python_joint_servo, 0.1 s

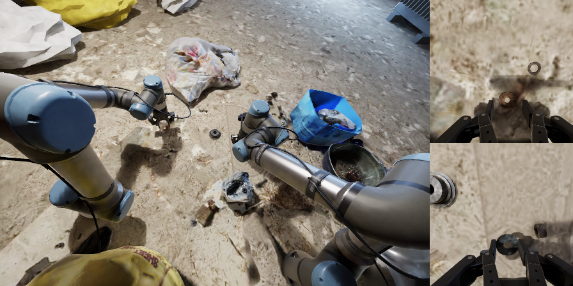R joints -39 -114 -100 -57 92 36, 473 -89 61, 0 0 -100, 27 -96 0, 40. L joints -87 -102 -122 -47 90 -32, 469 365 30, 0 0 -100, 57 -82 0, 52. Camera 1 0 850, 49 6 -87, 29 -95 10
right.servo_j([-0.672, -1.995, -1.741, -0.989, 1.599, 0.622])
right.gripper.move(0.040)
left.servo_j([-1.520, -1.789, -2.137, -0.819, 1.573, -0.565])
left.gripper.move(0.052)

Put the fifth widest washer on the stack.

right.servo_j([-0.629, -2.137, -1.505, -1.084, 1.599, 0.627])
right.gripper.move(0.031)
